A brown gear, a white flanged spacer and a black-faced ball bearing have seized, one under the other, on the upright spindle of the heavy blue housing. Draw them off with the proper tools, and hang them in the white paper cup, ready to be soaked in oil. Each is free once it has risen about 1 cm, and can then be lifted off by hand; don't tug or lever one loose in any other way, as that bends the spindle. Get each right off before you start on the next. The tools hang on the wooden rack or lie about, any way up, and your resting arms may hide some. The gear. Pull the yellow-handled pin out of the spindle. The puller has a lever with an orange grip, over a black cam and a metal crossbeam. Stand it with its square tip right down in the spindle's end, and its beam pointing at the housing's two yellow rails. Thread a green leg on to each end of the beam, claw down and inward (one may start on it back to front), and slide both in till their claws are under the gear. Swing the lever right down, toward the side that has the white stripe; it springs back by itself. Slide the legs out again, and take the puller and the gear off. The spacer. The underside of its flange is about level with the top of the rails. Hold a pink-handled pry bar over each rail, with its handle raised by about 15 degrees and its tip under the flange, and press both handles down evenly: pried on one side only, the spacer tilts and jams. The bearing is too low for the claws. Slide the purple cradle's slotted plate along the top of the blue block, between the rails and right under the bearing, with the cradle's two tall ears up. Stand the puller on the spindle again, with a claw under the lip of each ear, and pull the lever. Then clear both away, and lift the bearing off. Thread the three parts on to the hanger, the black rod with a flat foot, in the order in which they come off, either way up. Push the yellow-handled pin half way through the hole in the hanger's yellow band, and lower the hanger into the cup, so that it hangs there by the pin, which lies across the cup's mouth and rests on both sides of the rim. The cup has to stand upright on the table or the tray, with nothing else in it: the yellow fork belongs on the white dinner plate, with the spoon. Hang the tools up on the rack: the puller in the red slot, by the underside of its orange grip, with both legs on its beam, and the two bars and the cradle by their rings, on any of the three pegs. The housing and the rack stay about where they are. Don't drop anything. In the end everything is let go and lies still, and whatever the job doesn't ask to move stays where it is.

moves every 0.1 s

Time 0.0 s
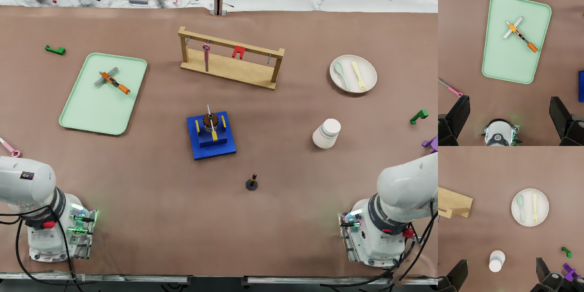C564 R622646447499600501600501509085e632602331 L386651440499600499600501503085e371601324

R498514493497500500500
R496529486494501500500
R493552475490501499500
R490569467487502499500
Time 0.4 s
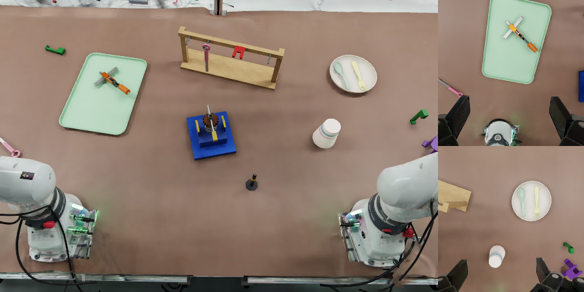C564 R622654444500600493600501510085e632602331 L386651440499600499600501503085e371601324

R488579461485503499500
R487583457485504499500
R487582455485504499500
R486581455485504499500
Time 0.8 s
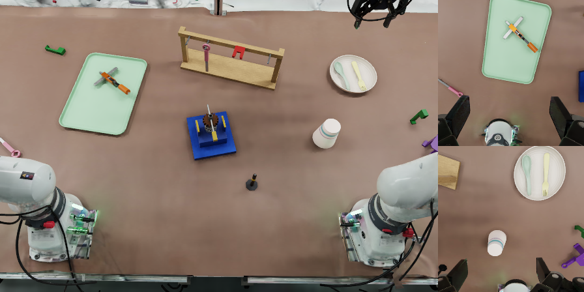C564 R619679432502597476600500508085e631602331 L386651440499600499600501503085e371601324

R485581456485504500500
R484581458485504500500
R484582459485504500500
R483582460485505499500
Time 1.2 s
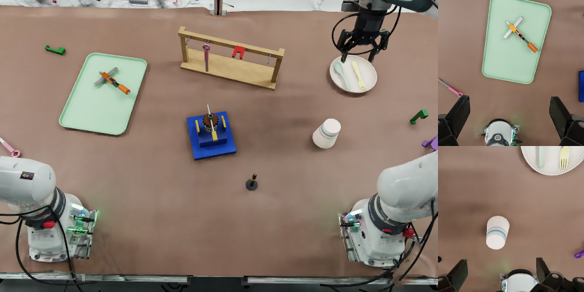C564 R616704420502592460600501506085e631604335 L386651440499600499600501503085e371601324

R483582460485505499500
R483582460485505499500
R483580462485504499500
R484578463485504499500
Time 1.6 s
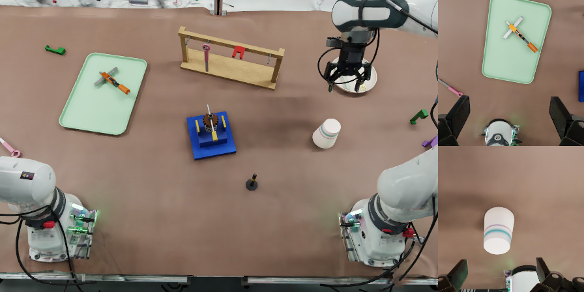C564 R612729408502584445600500504085e629608345 L386651440499600499600501503085e371601324

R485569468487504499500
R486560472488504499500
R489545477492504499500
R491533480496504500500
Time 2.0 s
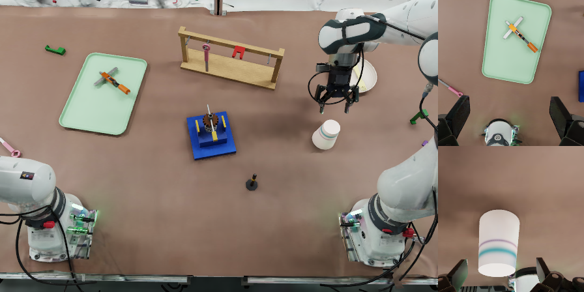C564 R610747399502576435600500502085e628614356 L386651440499600499600501503085e371601324

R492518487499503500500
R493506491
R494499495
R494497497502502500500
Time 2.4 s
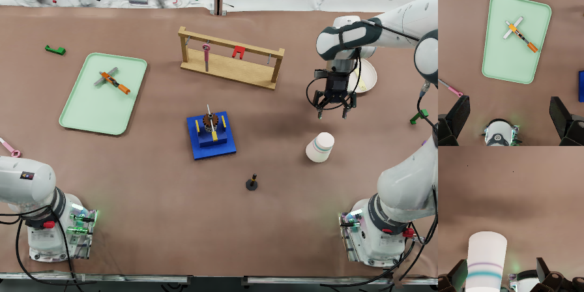C564 R610751397501575434600500502085e628615358 L386651440499600499600501503085e371601324

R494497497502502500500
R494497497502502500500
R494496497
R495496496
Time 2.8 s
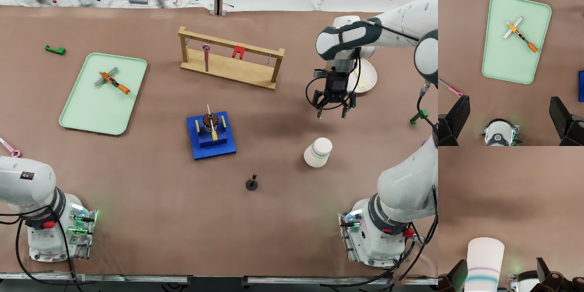C564 R609751397501575434600500502085e628615358 L386651440499600499600501503085e371601324

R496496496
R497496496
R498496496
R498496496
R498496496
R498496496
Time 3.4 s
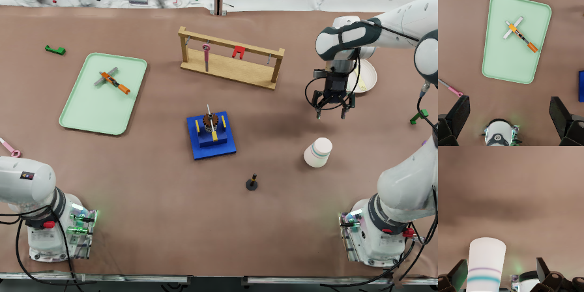C564 R608751397500576434600501501085e628615358 L386651440499600499600501503085e371601324

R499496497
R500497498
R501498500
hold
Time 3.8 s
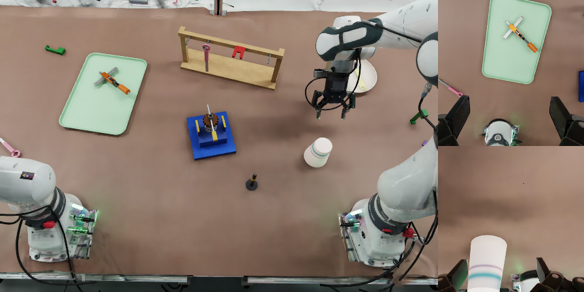C564 R608750396500576435600500500085e628614356 L386651440499600499600501503085e371601324

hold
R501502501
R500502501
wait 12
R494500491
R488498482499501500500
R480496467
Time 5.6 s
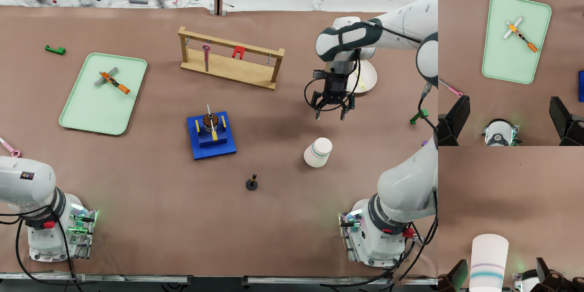C564 R606750394499576435600501500085e627614355 L386651440499600499600501503085e371601324

R475493456
R476490453
R479487454502501498500
R488492463503501498500
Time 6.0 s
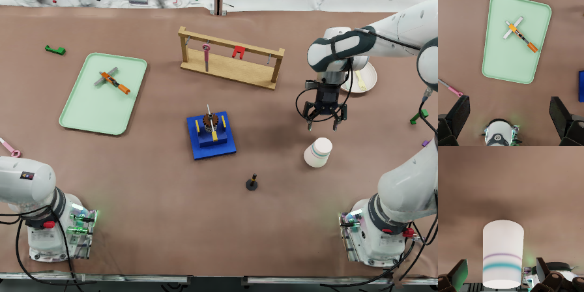C564 R598750383499574433600501499085e625612352 L386651440499600499600501503085e371601324

R496498471503501499500
R501499481503501499500
R503498488
R502496493
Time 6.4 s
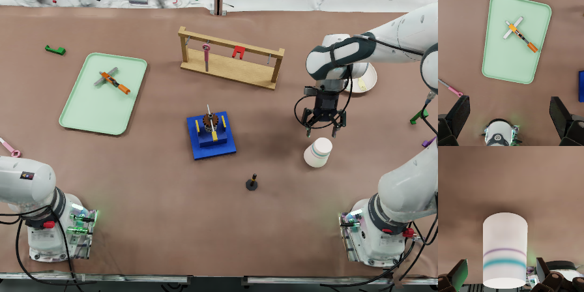C564 R597752378499575434600500499085e624610349 L386651440499600499600501503085e371601324

R502494495
R501493496
R501493496
R501493496
R501493496
R501493496
R501493496
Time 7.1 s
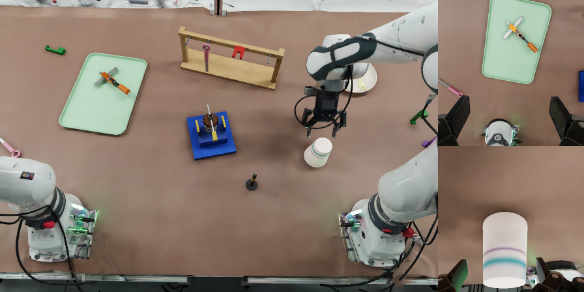C564 R597751378499575434600500499085e625609348 L386651440499600499600501503085e371601324

R501495496
R502497498
R502499499
hold
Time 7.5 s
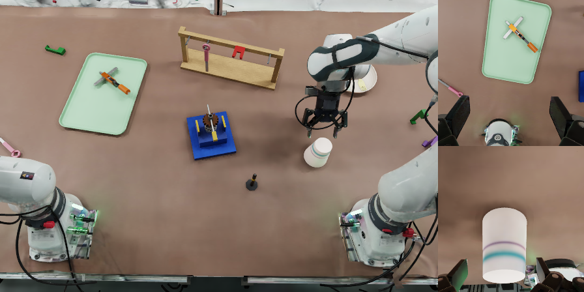C564 R597750377500576435600499499085e625608345 L386651440499600499600501503085e371601324

R501502501
R501502502
R501502502
R501502502
R500502501
R500502501
R500502501
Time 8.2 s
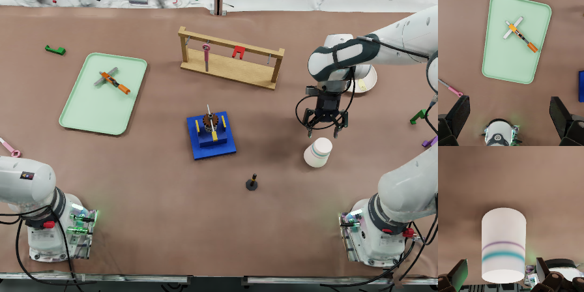C564 R597750377499576435600499498085e625608345 L386651440499600499600501503085e371601324

R500502501
R500502501
R500502501
R499502501
R499502501
R499502501
R499502501
R499502501
R500502501
R500502501
R500502501
R500502501
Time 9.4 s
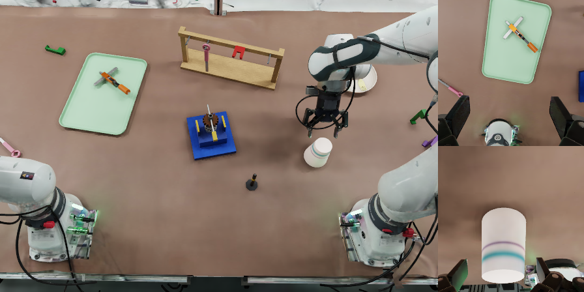C564 R597750377499576435600499498085e625608345 L386651440499600499600501503085e371601324

R499509495 L512504494503505497460
R499515490 L524509487506511493460
R499519486 L546515476511520487460
R499520484 L561520463515527483470
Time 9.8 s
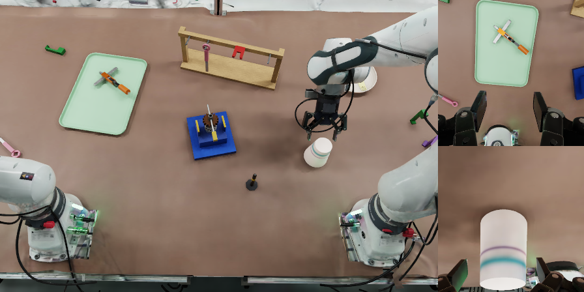C564 R597753375499576435600499498085e625609347 L394654440506600504599494491048e371601320

R499519484 L569522452517531481485
R499517485 L570524445519532480494
R499511489 L570525443519533479500
R499506493 L569526445520533478500
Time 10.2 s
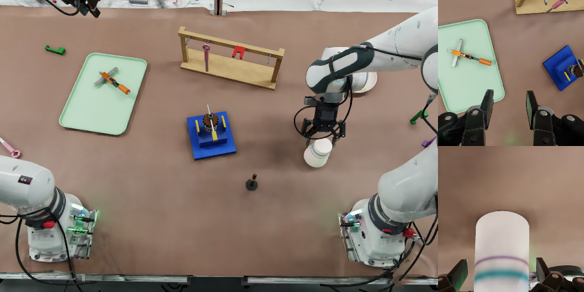C564 R597758371499576435600499498085e624610349 L417661427529595514588479457038e366601303

R499502496 L568526447520533478500
R498500498 L567525449520533478500
R499500498 L568524450519533478500
R499500498 L568523451519533477500
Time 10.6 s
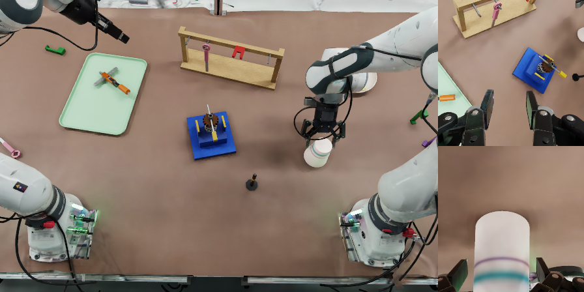C564 R597758371499576435600499498085e624610349 L438669414555583515561473426038e358604294

R499500498500499501460 L568522453519532477500
R499500498500499501460 L568522454519532478500
R499500498500499501460 L568521454519532478500
R499500498500498500460 L568520455518532478500
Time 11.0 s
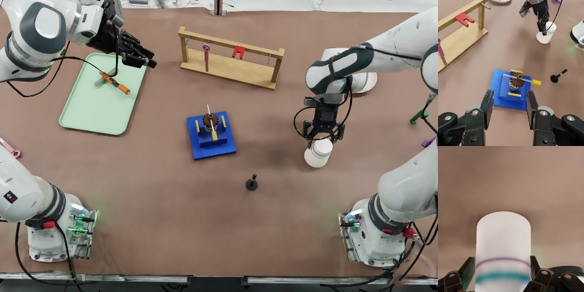C564 R597758371499576435600499497070e624610349 L459677399576565505525478406038e349605299

R499500498500498500460 L565519461517530480500
R499500499500498500460 L561520468516528482500
L554519477514522486500
L549518484511518489500
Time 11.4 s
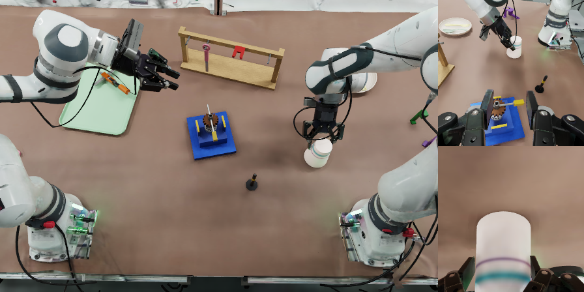C564 R597758370499576435600499498070e624610349 L476683387586550491495491401038e349603310

R500488499 L543513491508512492500
R500477499 L539509497505508494500
R499465499501498501490 L535507501503505496500
R497455500502498502490 L532507502501503497500
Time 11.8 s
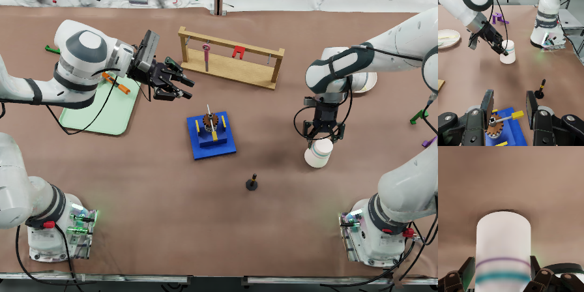C564 R597756370499575434600499498070e624609346 L485688383587547486486496401038e357601316

R482448501507494510490 L524503503
R468446501512491517490 L517501503
R454447498517486525490 L512498503
R448449493520483529490 L509495503
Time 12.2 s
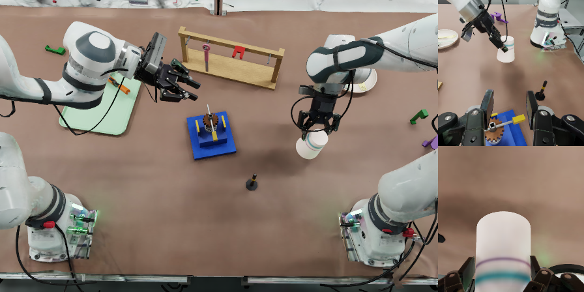C564 R588745373492579440599514504070e625604336 L488690384587547485485496401038e361601319

R445452492523482531490 L508494502
R445454493524482532490 L508495502
R446455494525482532490 L508495501
R445456496525482533490 L508495501
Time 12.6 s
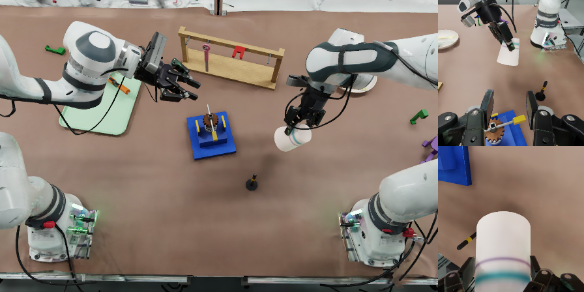C564 R566731372470585457584545530070e627601316 L488689384587547485485496401038e361601319

R445456497525482533490 L508495501
R444456497524482533490 L508495501
R443456497524482533490 L508495501
R442456497524482533490 L507497501
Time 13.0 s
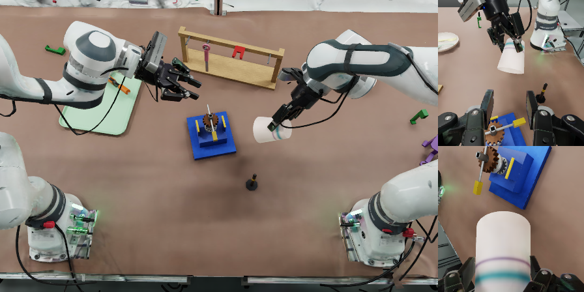C564 R547720372447579469558560556070e630600306 L489688384588546485485496401038e361601319

R442455498523482534490 L505499502
R442455498523482534490 L502501502
R441454499523483534490 L501501502
R439452501523483533490
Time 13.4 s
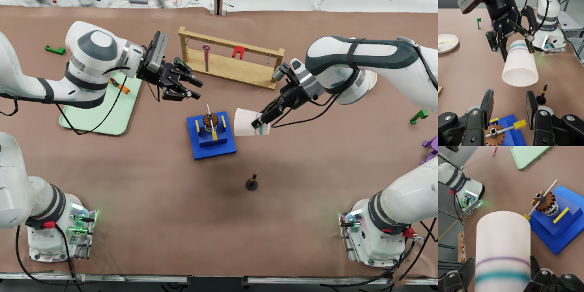C564 R529709371427564475525559577070e631600305 L490688384588546485485496401038e362601319

R442455502521484530490
R445460503518485528490
R453468504514487523490
R460475505510489519490
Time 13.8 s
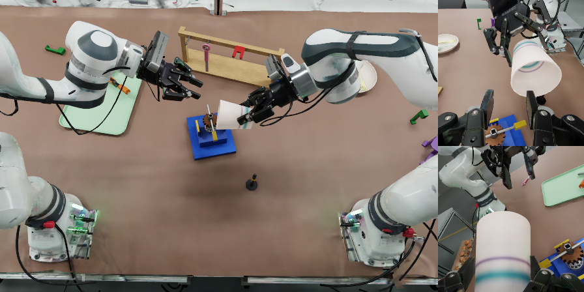C564 R516699370416549476501546589070e631600307 L490688384588545485485497401038e362601319

R472484507506492513490
R481488506503495508490
R487490505501497505490
R490490503501498504490
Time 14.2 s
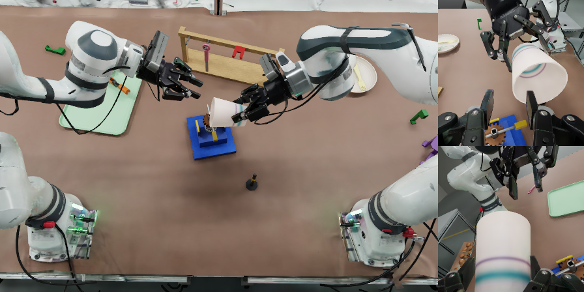C564 R512698371414545474495542590070e628600311 L490688384588545485485496401038e362601319

R491489502501498504490
R492489501501498504490
R492490502500498504490
R492490502500498504490
R492490502500498504490
R492490502500498504490
R492490502500498504490
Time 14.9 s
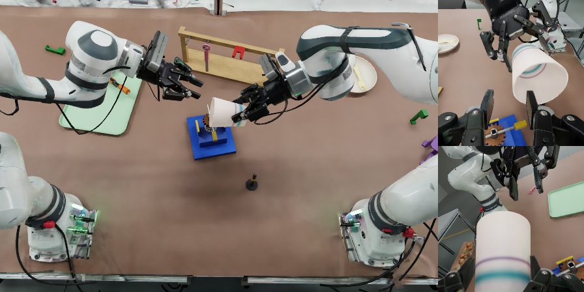C564 R512698371414545474494542591070e628600311 L490688384588545485485496401038e362601319

R492490502500498504490
R493492502500499503490
R495496502
R497499501
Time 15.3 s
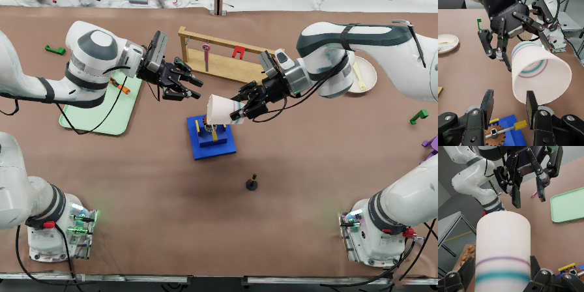C564 R510695372413542473492542591070e628600312 L490688384588545485485496401038e362601319

hold
hold
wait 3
L505503498503500500500
L511506495505501500500
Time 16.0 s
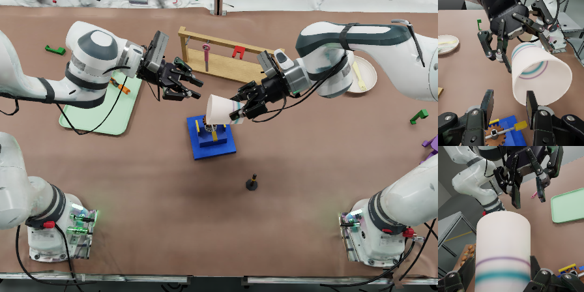C564 R510695372413542473492542590070e628600313 L491688384588545485484497401038e363601319

L515509494507501500500
L517512494508501501500
L513511497506500502500
L508508500504499502500
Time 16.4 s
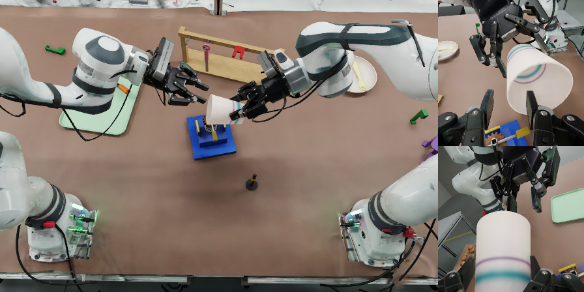C564 R510695372413542473492542590070e628600313 L495690381589544485482503402038e365601320

L507507502503499502500
L508506502502499502500
L511507501
L513509500
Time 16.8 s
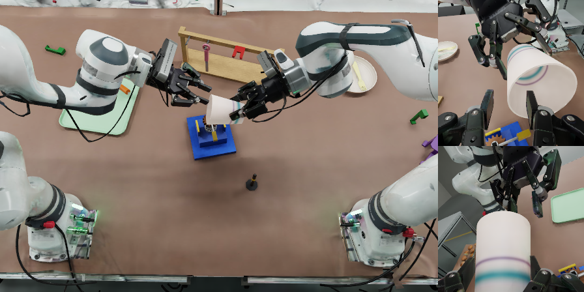C564 R510695372413542473492542590070e628600313 L497691381589544485482504402038e367601321

L514510501
L513511501502498502500
L510509502502498502500
L506506502502499502500
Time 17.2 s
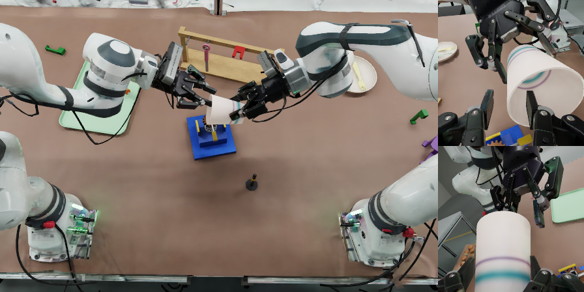C564 R510695372413542473492542590070e628600313 L500693381589544486482504402038e371601322

L503504502
L501502502
L500502501
L500502501
L500502501
L500502501
L500502501
L500502501
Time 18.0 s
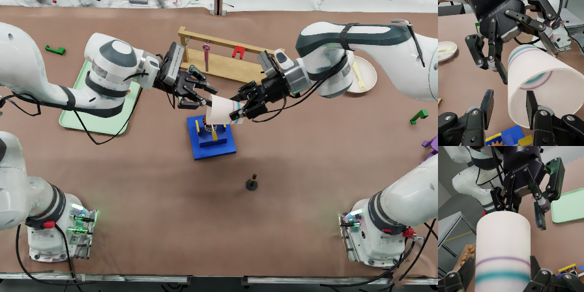C564 R510695372413542473492542590070e628600313 L501693381588545486482504402038e371601322

L500502501
hold
hold
L499500502
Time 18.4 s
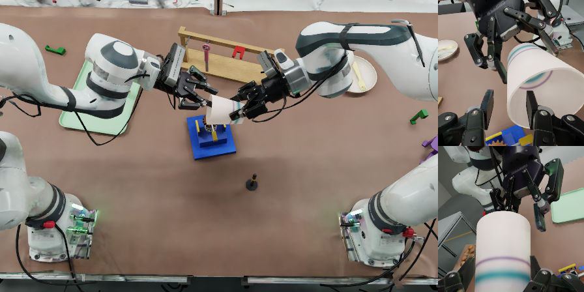C564 R510695372413542473492542590070e628600313 L501694381588546487482505402038e372601322

L498500502
L499500502
hold
hold
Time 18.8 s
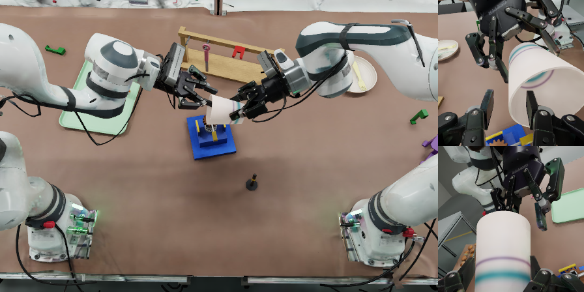C564 R510695372413542473492542590070e628600313 L501694381588546487483505402038e372601322

hold
L499500500499499500462
L499500500499499500462
L499500500499500500464
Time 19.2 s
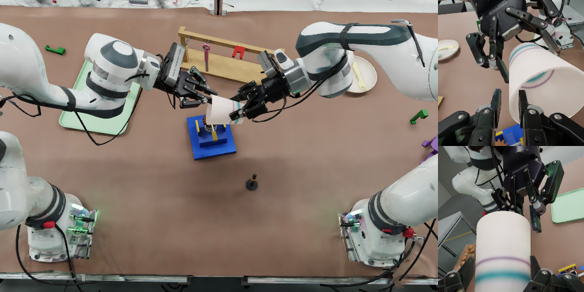C564 R510695372413542473492542590070e628600313 L501694381588546487483505402014e372601322

L499500500499500500480
L499500500499500500493
L499500499499500500494
L499500499499500500494
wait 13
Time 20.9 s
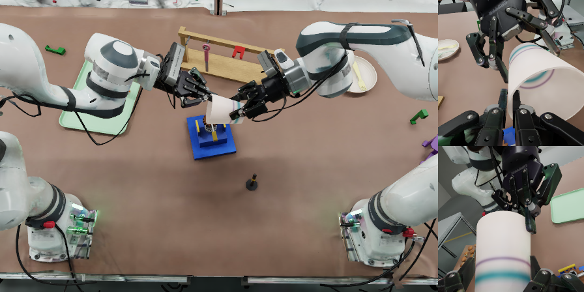C564 R510695372413541473492542590070e628600313 L501694381588546487483505402006e372601322

hold
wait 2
R500500499501499500515
R500500499501499500515
R500500499501499500515
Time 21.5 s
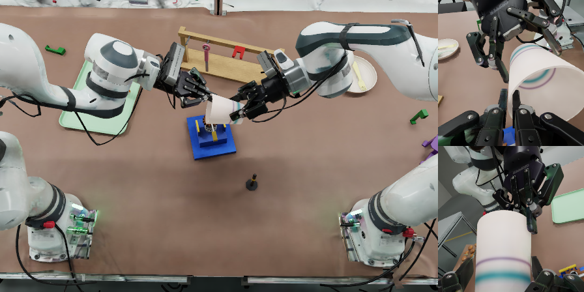C564 R509695371413541472491541591079e628600313 L501694381588546487484504401006e372601322

R500500500500500499512
R502500504
R502500506 L501499498
R502499507 L501499498
R502499507
R502499507
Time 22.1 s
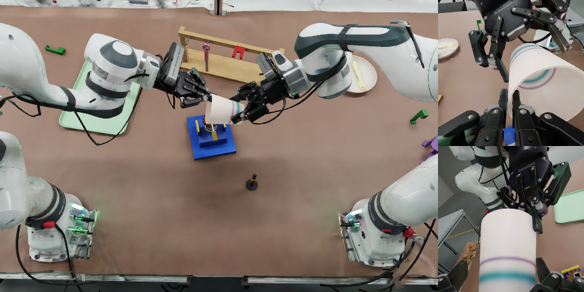C564 R509695370414542471490541591085e628600313 L500694381588546487484504401006e372601322

R502499507
R502499507
R502499507
R502499507
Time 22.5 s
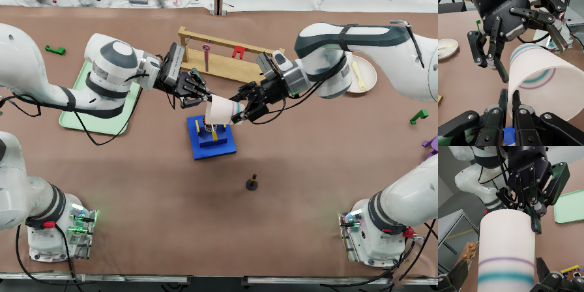C564 R509695371414542472490541591085e628600313 L501694381588546487483504402006e372601322

R512498508
R522496508
R532495507500500500500
R538493504
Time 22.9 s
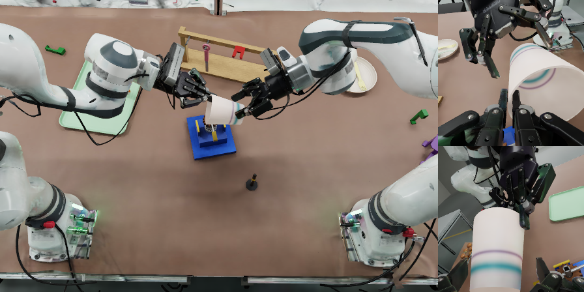C564 R514696375414543473492541591085e629600313 L500694381588546487483505402006e371601322

R532497498507492498500 L489497500
R524503493513486496500 L478495500
R509510489522476493500 L470502494505506505494
R496515488528470492500 L463508488509512509494
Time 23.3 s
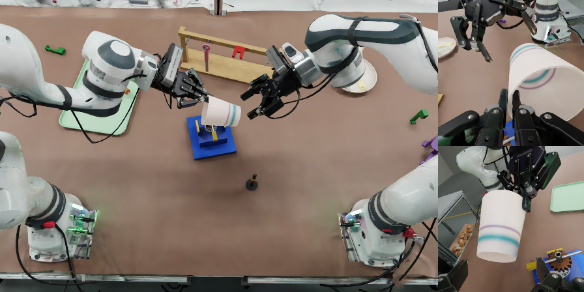C564 R521698375422553467481530594085e629600312 L497696381585550485478509403006e370601321

R486520491531465491500 L461518478515520515494
R479525495532464490500 L463526471520526519494
R476531498532463490500 L465532466523530522494
R474533499531462490500 L467536464524531523494
